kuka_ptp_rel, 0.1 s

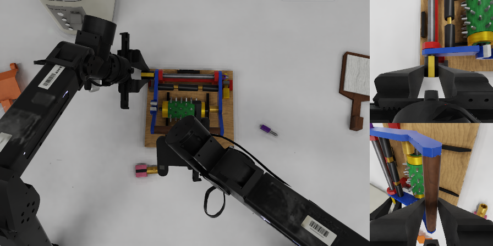R joints 51 97 74 -36 13 -47, 302 -2 106, 49 25 -83, -86 0 -51, 19. L joints -15 119 96 -44 25 -106, 449 103 74, 23 -50 -84, -96 0 -27, 22. Camera 160 5 759, 24 0 -97, 2 -100 0

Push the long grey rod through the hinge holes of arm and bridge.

R: GRIP(0.0)
L: PTP_REL {A1 -0.07, A2 0.01, A3 0.06, A4 0.06, A5 0.31, A6 -0.10}
L: GRIP(0.0)
